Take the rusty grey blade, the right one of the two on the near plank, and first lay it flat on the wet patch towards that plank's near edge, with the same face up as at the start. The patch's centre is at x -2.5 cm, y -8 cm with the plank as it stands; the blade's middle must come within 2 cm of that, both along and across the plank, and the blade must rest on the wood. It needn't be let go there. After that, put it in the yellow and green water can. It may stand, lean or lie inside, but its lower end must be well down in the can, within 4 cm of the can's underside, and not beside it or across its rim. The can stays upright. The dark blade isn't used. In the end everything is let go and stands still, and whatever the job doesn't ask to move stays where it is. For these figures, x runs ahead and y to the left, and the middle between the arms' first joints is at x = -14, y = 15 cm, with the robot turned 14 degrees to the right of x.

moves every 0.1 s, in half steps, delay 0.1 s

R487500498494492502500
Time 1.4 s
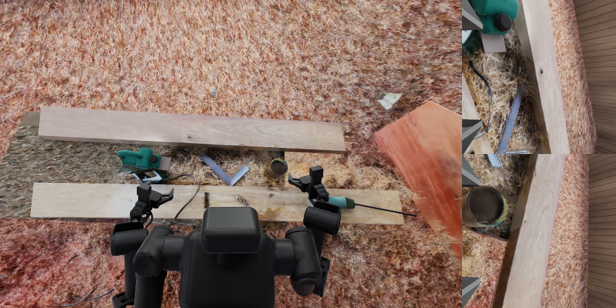C571 R583754322481558579597500524106e576745206 L422751304527555579594502467107e423725179

R475500495489484505500
R459496496485474507500
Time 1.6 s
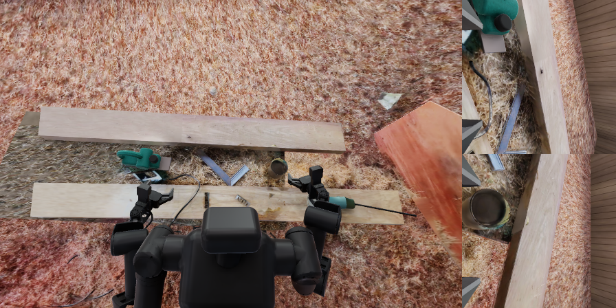C571 R581754321476561575596503529106e580745208 L422751304527555579594502467107e423725179

R452498492481470508500
R446500487479468506500
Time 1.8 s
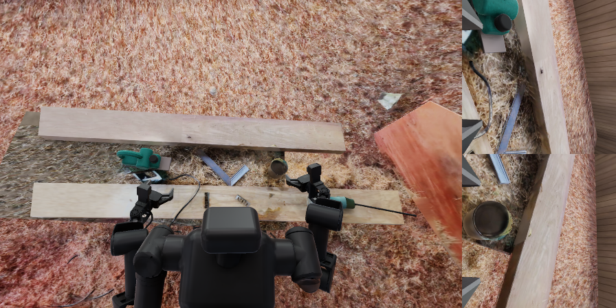C571 R575754320466565568592508539106e586743211 L422751304527555579594502467107e423725179

R443502484476468505500
R439504479476470503500
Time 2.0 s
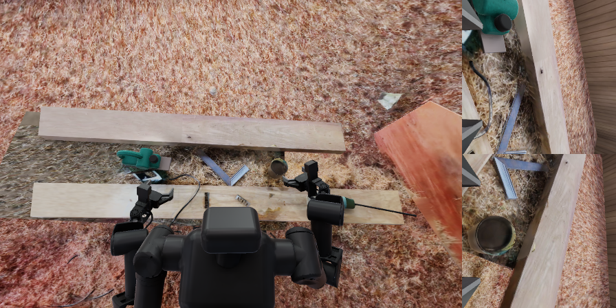C571 R569754318457570557587514548106e592741216 L422751304527555579594502467107e423725179

R436506476475470501500
R434510470475472499500
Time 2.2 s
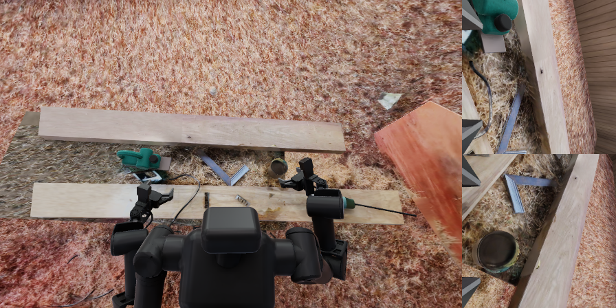C571 R562755315449573546580520557106e598738221 L422751304527555579594502467107e423725179

R444514467474478496500e607410562
R457506469475482495500e589418559
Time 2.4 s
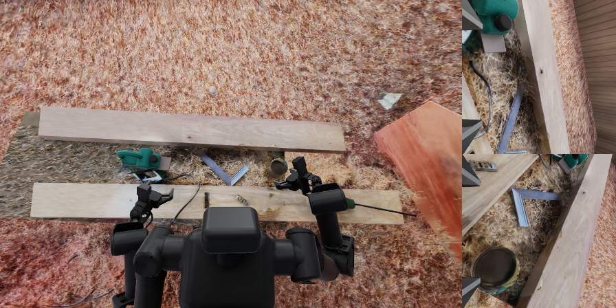C571 R558757314447576539577523560106e605733225 L422751304527555579594502467107e423725179

R445506458473480494490e580418570
R437512452472478490490e564424581
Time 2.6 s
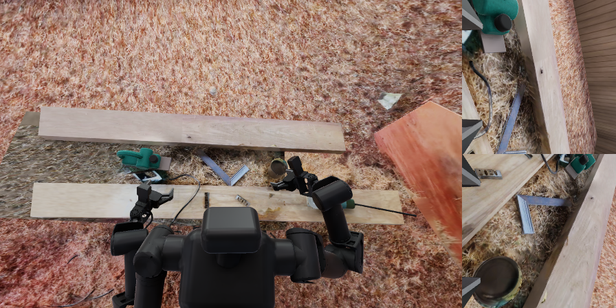C571 R553758311446579531574526562104e611728230 L422751304527555579594502467107e423725179

R442514453474478489492e543440581
R447520456477480486489e523456581
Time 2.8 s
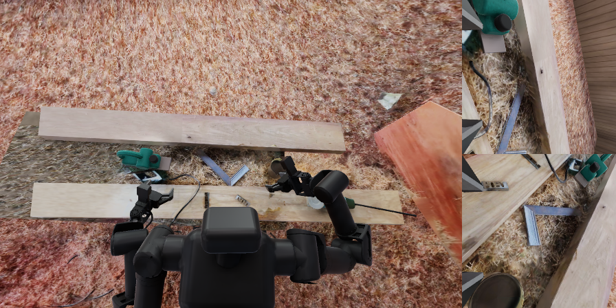C571 R546760305447583519570530565096e615722237 L422751304527555579594502467107e423725179

R449524463482484482491
R447526464485484484493
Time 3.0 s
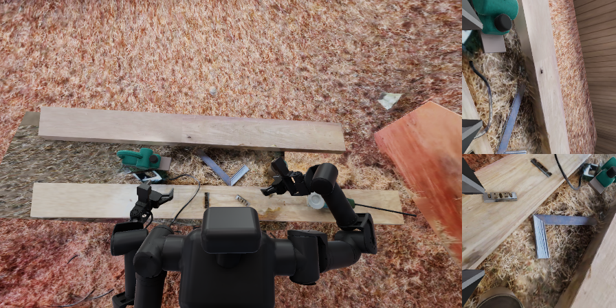C571 R541762301451587511568530567089e616719245 L422751304527555579594502467107e423725179

R452528465488484481489
R451530463491486478491e492464578
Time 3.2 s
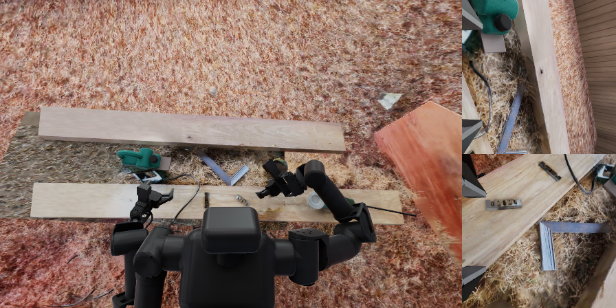C571 R536765297457590504566529569085e615717252 L422751304527555579594502467107e423725179

R458528465491486478494e489470572
R462532464494486473490
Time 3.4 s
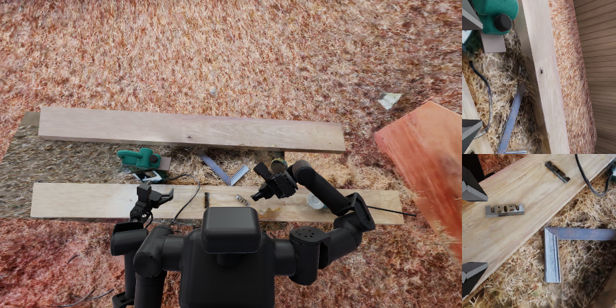C571 R532768293464593499565526571079e614715260 L422751304527555579594502467107e423725179

R457532467498486473490
R463526467498488480493
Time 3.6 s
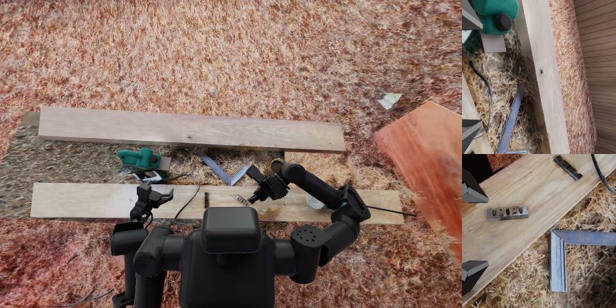C571 R528771290474596498564519574071e610714266 L422751304527555579594502467107e423725179

R472522477500490481489
R478522482502490480491e468486554
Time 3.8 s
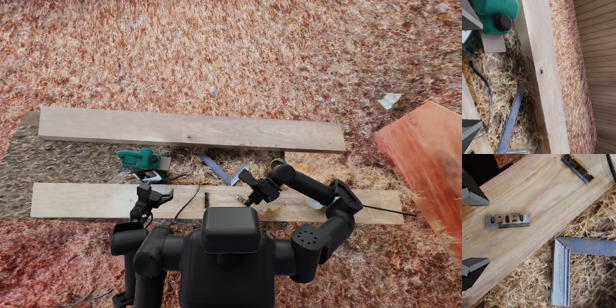C571 R525773288481598498563514576067e606715271 L422751304527555579594502467107e423725179

R478518482501492483494e470478553
R486514490502492485500
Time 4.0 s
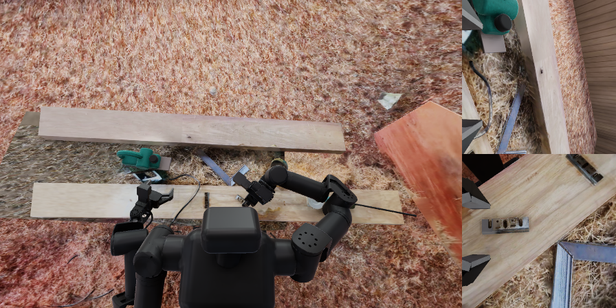C571 R523775286487599497562510578062e603714276 L422751304527555579594502467107e423725179

R489510491501494489500
R491508492501496491500
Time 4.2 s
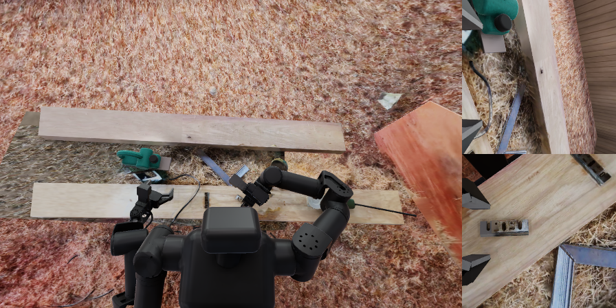C571 R522776285491600498561507579062e601713279 L422751304527555579594502467107e423725179

R492508494502496493500e487472531
R492508494502496493500e486466536
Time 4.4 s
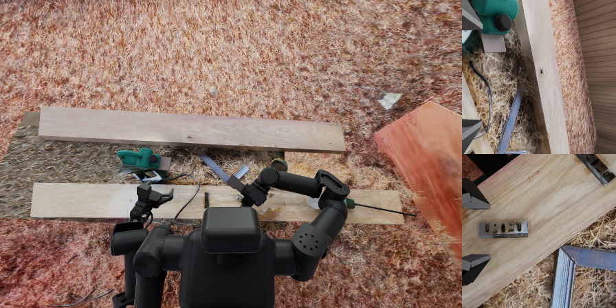C571 R520778284493600497560506580062e599712281 L422751304527555579594502467107e423725179

R498506501505496490500
R494508495503496491500
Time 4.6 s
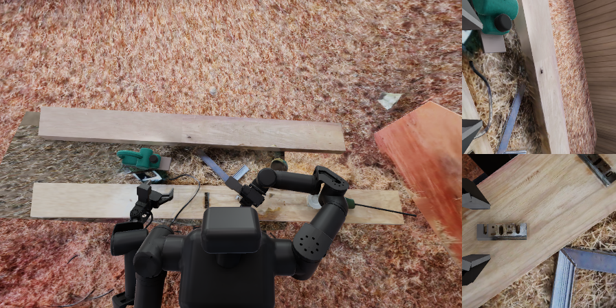C571 R520778285497600500559502581062e598710284 L422751304527555579594502467107e423725179

R494508494502496493500e481478527
R494506495e485468527
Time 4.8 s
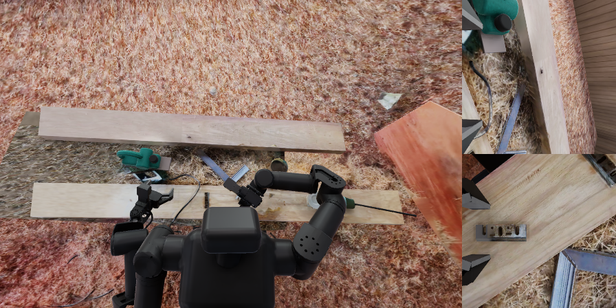C571 R519779283499600499558501581062e596708286 L422751304527555579594502467107e423725179

hold
hold
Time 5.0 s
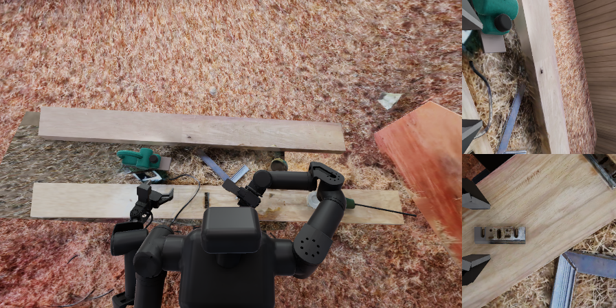C571 R520779284500600500558500582062e595706288 L422751304527555579594502467107e423725179

hold
hold
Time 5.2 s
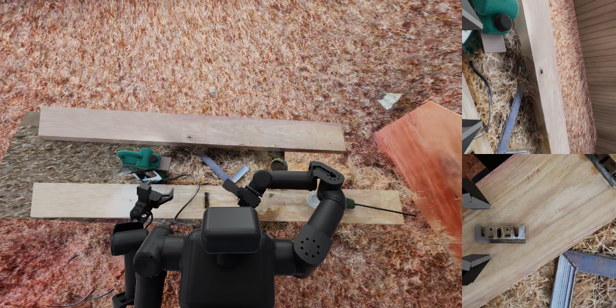C571 R520779284500600500558500582062e595706288 L422751304527555579594502467107e423725179

R502502499500500500486
R506504498499500498486
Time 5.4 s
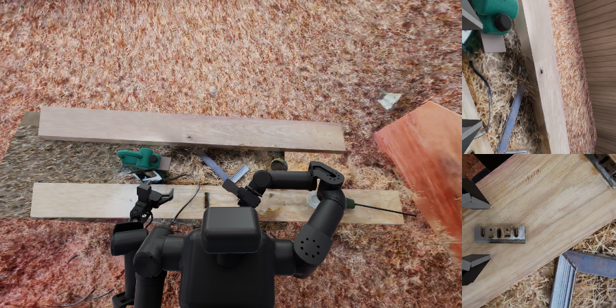C571 R519779284500600500558500582057e595706288 L422751304527555579594502467107e423725179

R508506498499500498491
R510508499500500500490e504480507
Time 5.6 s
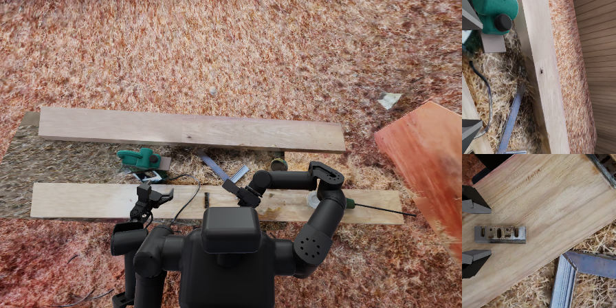C571 R520780284500600500558500582049e595705288 L422751304527555579594502467107e423725179

R510510499500500500491e506476506
R511506503501500498494
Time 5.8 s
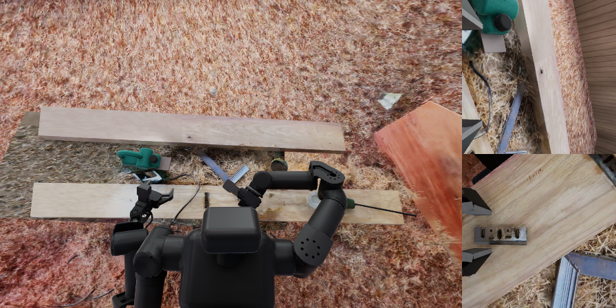C571 R521781283500600500558500582041e596704289 L422751304527555579594502467107e423725179

R508508500
R506510500
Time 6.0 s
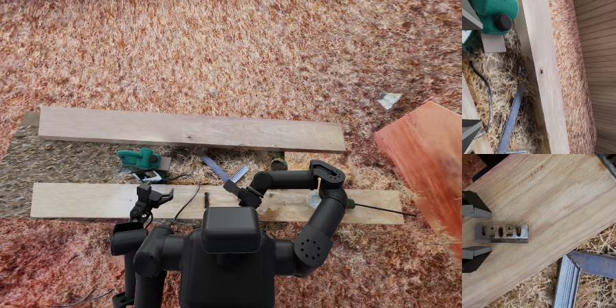C571 R521781283500600501557499582040e596703289 L422751304527555579594502467107e423725179

R506510498
R506510498e503490503
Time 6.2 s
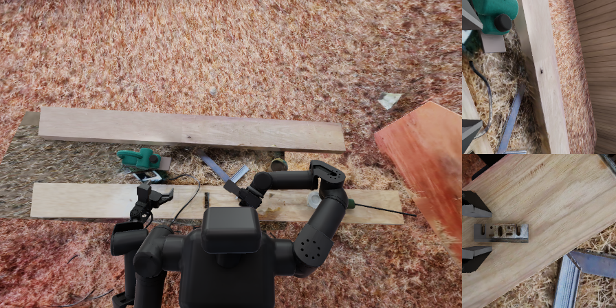C571 R521782283500600501557499582040e596703289 L422751304527555579594502467107e423725179

R506510498e501490504
R503506503
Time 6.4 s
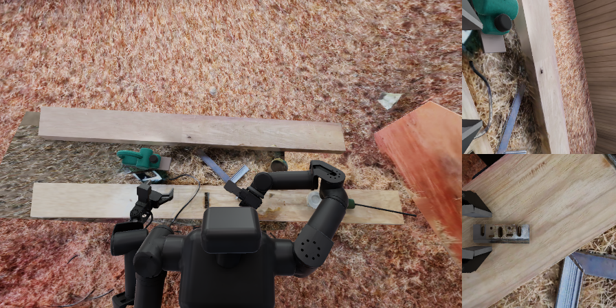C571 R522783283500600500558499582040e596702289 L422751304527555579594502467107e423725179

R500506500
R500506500
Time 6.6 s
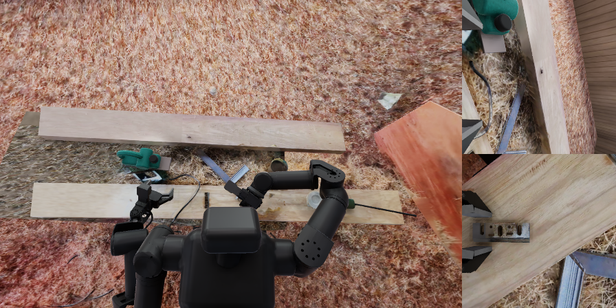C571 R522784283500600501557499582040e596702289 L422751304527555579594502467107e423725179

R502506499
R500506500
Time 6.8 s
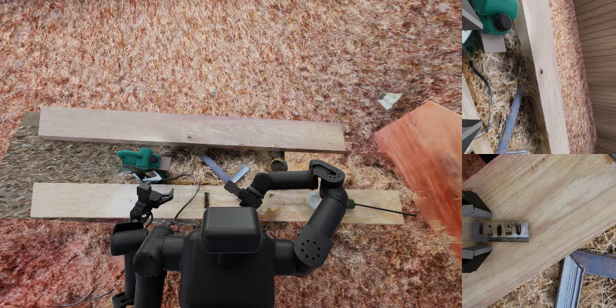C571 R522784283500600501558499582040e596702289 L422751304527555579594502467107e423725179

R500508500
R500500500
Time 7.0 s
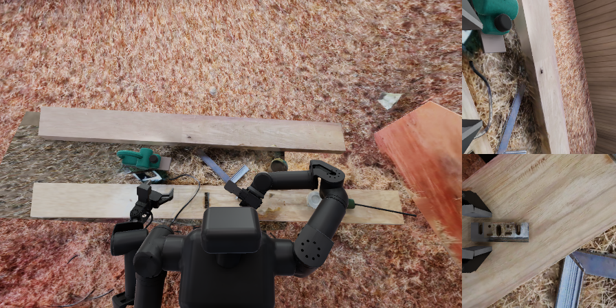C571 R522784283500600501557499582040e596702289 L422751304527555579594502467107e423725179

hold
R500498500
hold
R500498500500500500488
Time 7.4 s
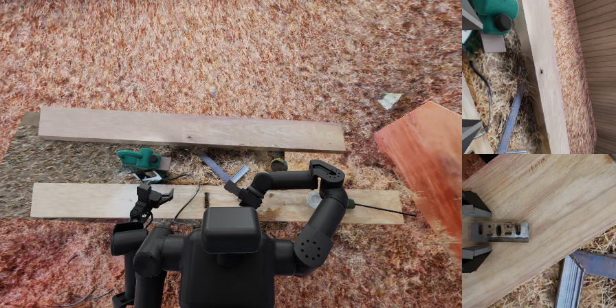C571 R522784283500600500558499582040e596702289 L422751304527555579594502467107e423725179

R500498500500500500488
R500498500500500500483
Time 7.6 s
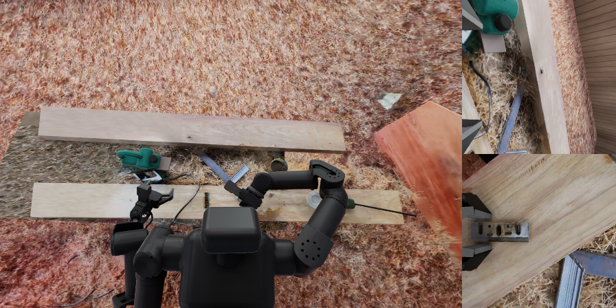C571 R522784283500600500557500582030e596702289 L422751304527555579594502467107e423725179

R502500501500500500489
R502500499500500500473
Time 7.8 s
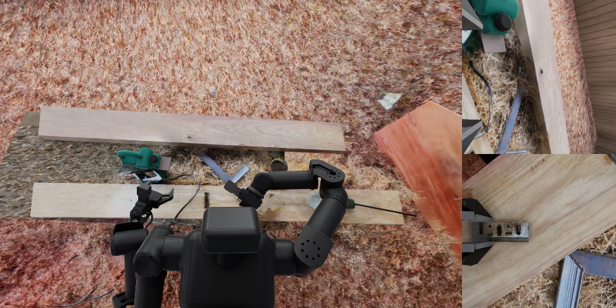C571 R522784283500600501557499582026e596702289 L422751304527555579594502467107e423725179

R502500499500500500474
R502500499500500500475
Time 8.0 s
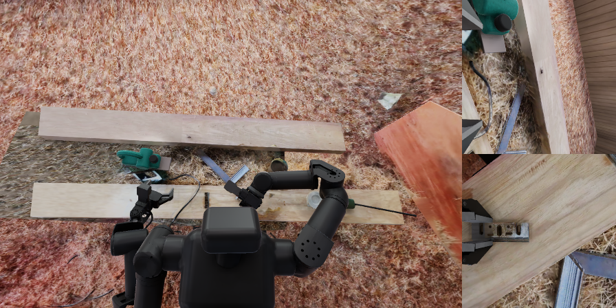C571 R522783283500600501557499582025e596702289 L422751304527555579594502467107e423725179

R502500501e500488506
Re500488506
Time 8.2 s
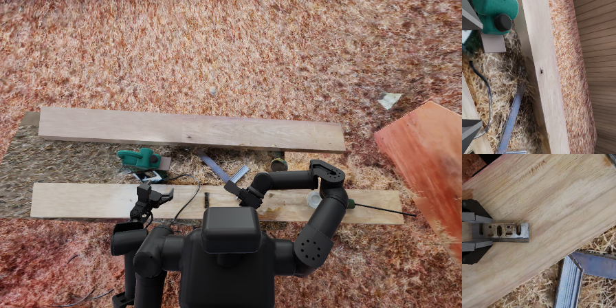C571 R522783283500600500557500582023e596701290 L422751304527555579594502467107e423725179

R502500501499500498477
R502502501499500498478
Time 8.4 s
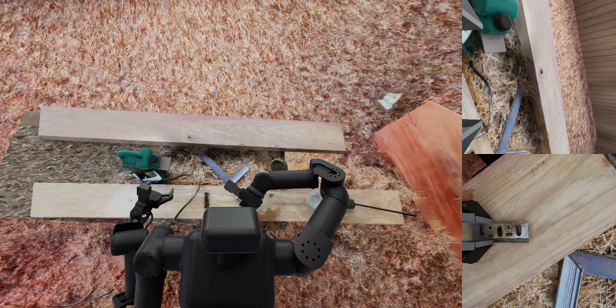C571 R522783283500600500557500582023e596700290 L422751304527555579594502467107e423725179

R502502501500500500478
R502504501502502499480
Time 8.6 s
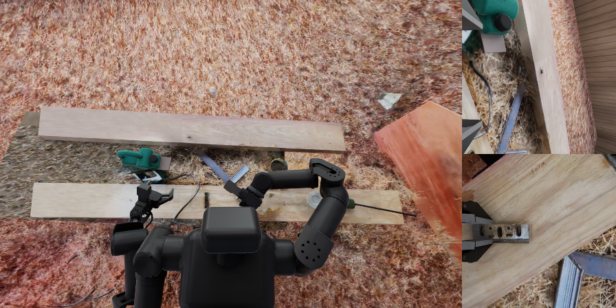C571 R522783283500600500557500582021e595700290 L422751304527555579594502467107e423725179

R502504501502502499480
R504504501500502500480
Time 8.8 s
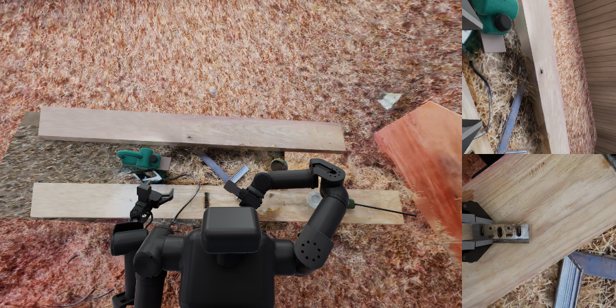C571 R521783283500600501557499582021e596700290 L422751304527555579594502467107e423725179

R504504501
R504504501
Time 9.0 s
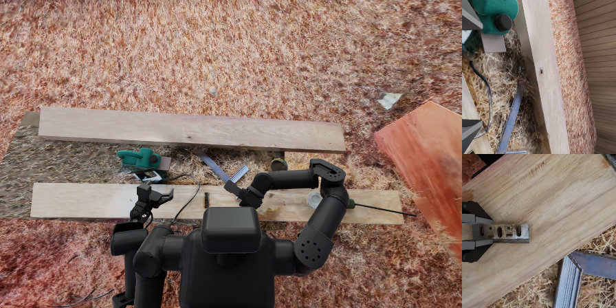C571 R521783283499600500557500582021e596700290 L422751304527555579594502467107e423725179

R504498501
R504494501
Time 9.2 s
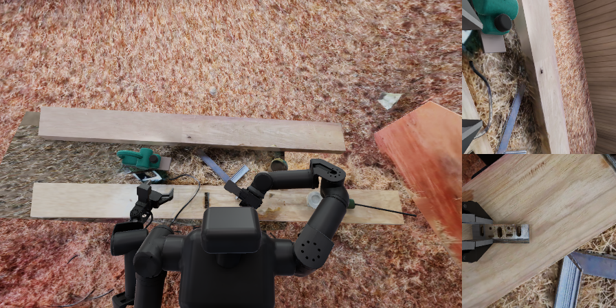C571 R522783283500600500557500582021e596700290 L422751304527555579594502467107e423725179

R514478498501494498490
R523464493501490498490
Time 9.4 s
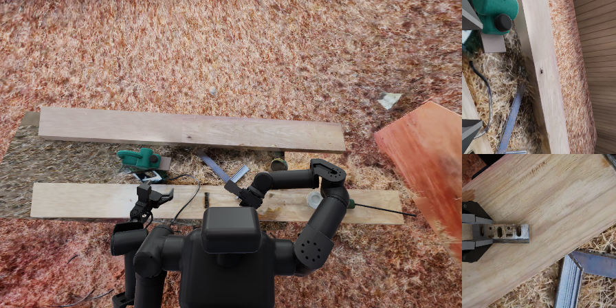C571 R523781283500600501556499583021e597699290 L422751304527555579594502467107e423725179

R543466489504482499490
R560472484506474498490
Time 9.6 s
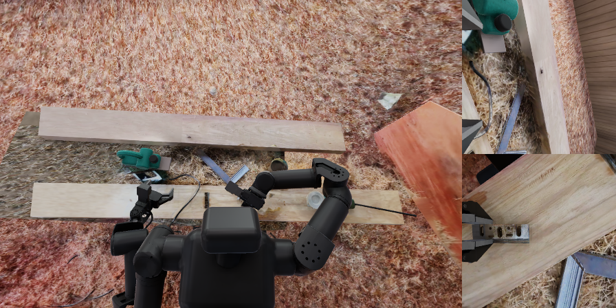C571 R526778282501600502551498586021e599696289 L422751304527555579594502467107e423725179

R555478483504478499490
R555488483504480499490
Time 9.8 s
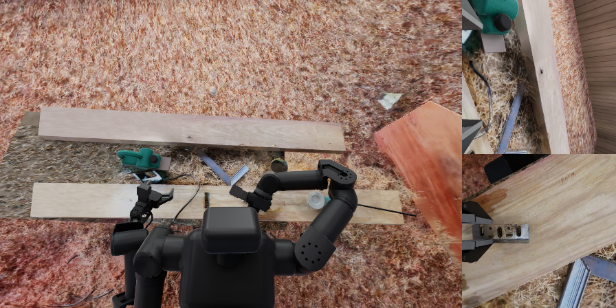C571 R532775279501600503543497590021e603694286 L422751304527555579594502467107e423725179

R565496480505478496490
R564500478503478497490
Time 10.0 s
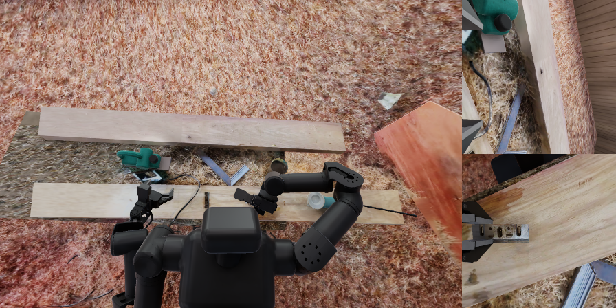C571 R539775278502600506535494593021e608693282 L422751304527555579594502467107e423725179

R558508478502480499490
R551514482504482499490
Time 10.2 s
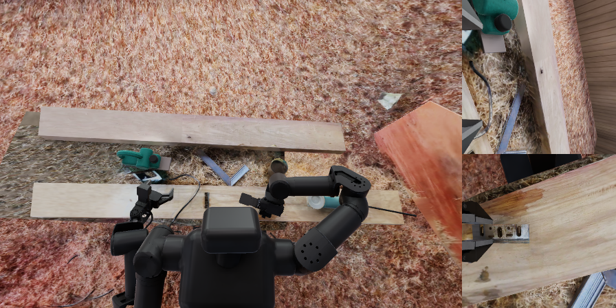C571 R545776276502600507528493596021e612693278 L422751304527555579594502467107e423725179

R542514481501484498490
R533512484499486498490e522488475
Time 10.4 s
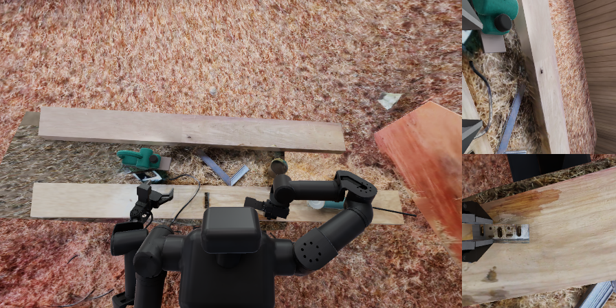C571 R549778274502600508522492597021e615693274 L422751304527555579594502467107e423725179

R522508491502492499490e514482485
R517508495502496499490
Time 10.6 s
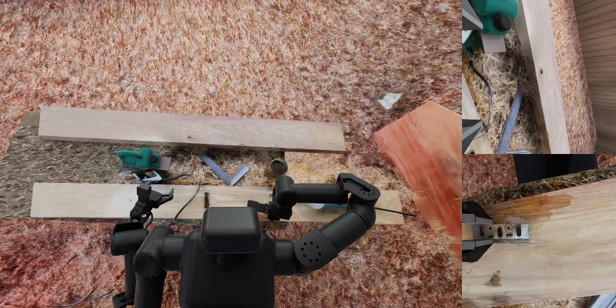C571 R551779273502600508518491598021e616692272 L422751304527555579594502467107e423725179

R515512493500496500490
R513514494
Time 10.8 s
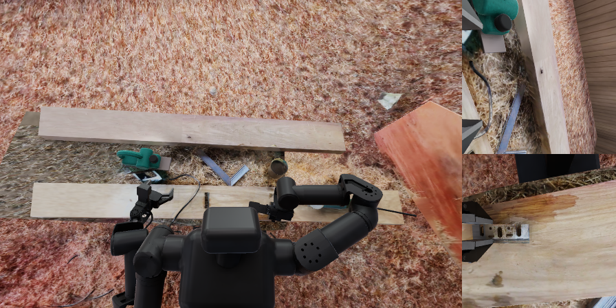C571 R553780274502600509517491598021e617692271 L422751304527555579594502467107e423725179

R512512492499498498490
R510510493e502488501
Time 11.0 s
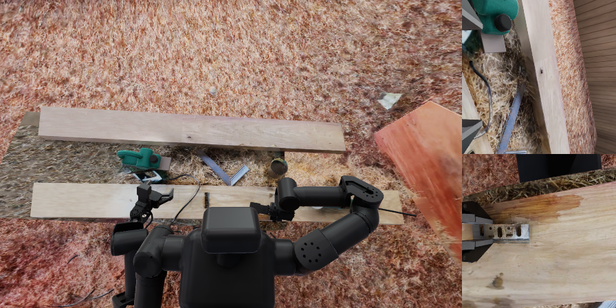C571 R553781273502600509516491598021e618692270 L422751304527555579594502467107e423725179

R508508493499496498490e501484504
R506506500
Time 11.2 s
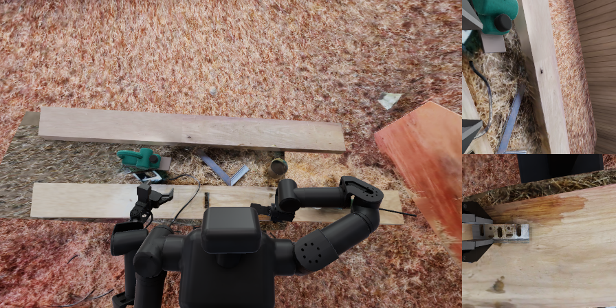C571 R554782272502600509515491598021e618691270 L422751304527555579594502467107e423725179

R502506499
R501508498
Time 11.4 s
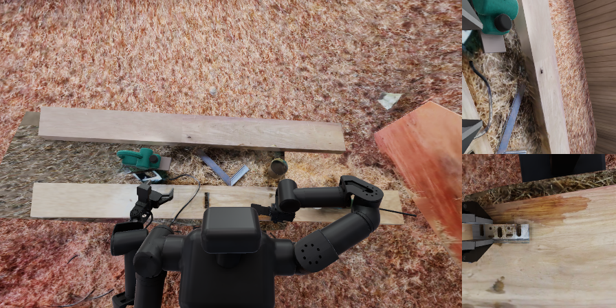C571 R555782273502600509514490599021e618691271 L422751304527555579594502467107e423725179

R499508498
R499504498e499488504
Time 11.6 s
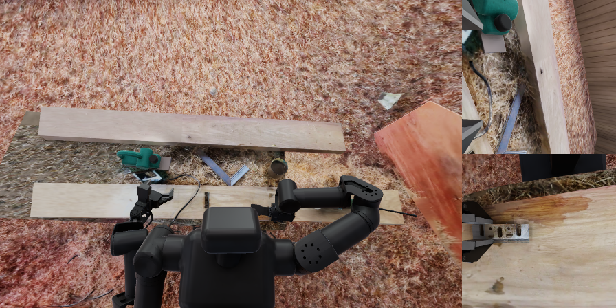C571 R555783273502600509514490599021e617690271 L422751304527555579594502467107e423725179

R502504499e499488504
R502502499
